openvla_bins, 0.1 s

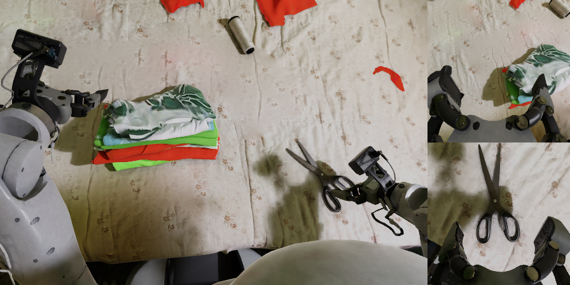R 358 95 869, -49 -21 85, 77 -57 30, 121. L -275 -118 621, 5 -59 81, 96 26 13, 121. Camera 854, 18 -29 -94

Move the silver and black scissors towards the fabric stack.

129 133 130 127 127 125 255 128 128 128 128 128 128 255
